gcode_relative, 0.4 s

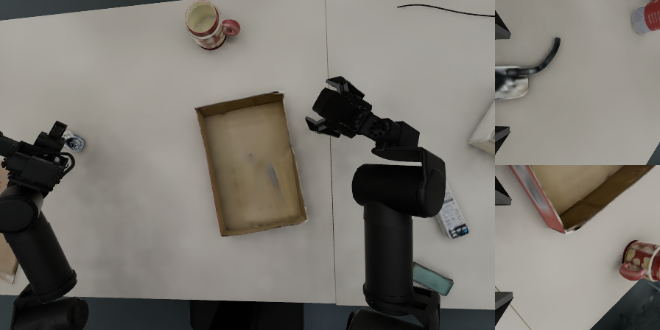R 573 -281 83, 46 49 -74, 85 -49 20, 85. L 499 424 71, 34 51 -79, 84 -55 0, 84. Camera 447 -197 739, -3 13 -99, -2 -99 -13

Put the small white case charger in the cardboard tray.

T1 G91 G1 X-16.7 Y-52.7 Z-7.5 A-13.1 B13.8 C9.9 S85.0
T2 G91 G1 X0.0 Y0.0 Z0.0 A0.0 B0.0 C0.0 S84.8
